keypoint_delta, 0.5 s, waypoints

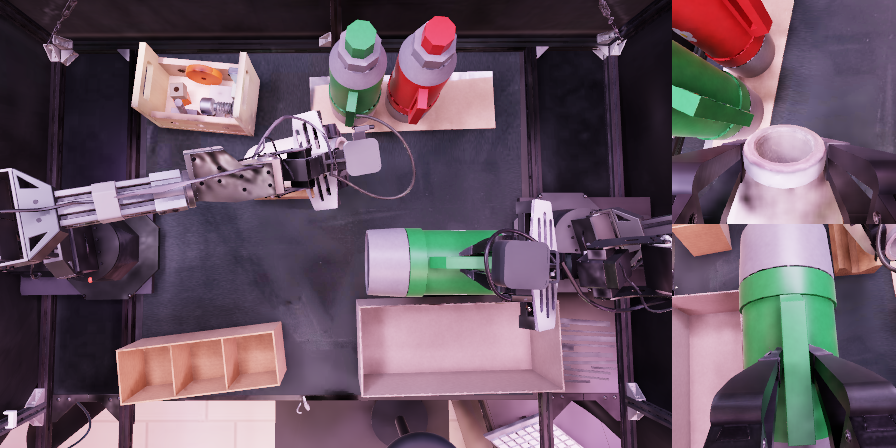R 178 553 -15, -64 77 -1, 0 1 100, 15. L 5 696 173, 47 80 37, 22 30 -93, 48. Camera 857, 0 100 7, 100 0 0

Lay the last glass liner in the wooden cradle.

R500500500500500515500500485 L561545499425514538449539455
